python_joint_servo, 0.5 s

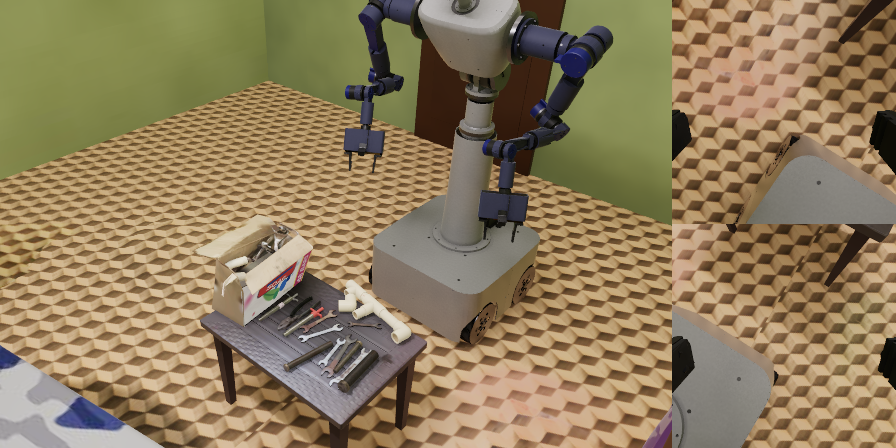R joints -87 78 83 -136 15 77 -18, 377 -233 290, 38 24 -89, 53 -85 0, 82. L joints 72 111 -74 -109 38 82 -39, 367 362 259, 28 19 -94, 53 -85 -1, 82. Base. Head 0 75. Camera 1896 1084 1408, -60 -57 -56, -69 72 0
right.servo_j([-1.525, 1.365, 1.441, -2.368, 0.253, 1.342, -0.312])
right.gripper.move(0.082)
left.servo_j([1.255, 1.946, -1.296, -1.894, 0.655, 1.428, -0.683])
left.gripper.move(0.082)
base.move(0.000, 0.000, 0.000)
head.move(0.000, 1.308)

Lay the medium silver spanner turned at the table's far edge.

base.move(0.024, 0.005, -0.029)
head.move(0.000, 1.306)
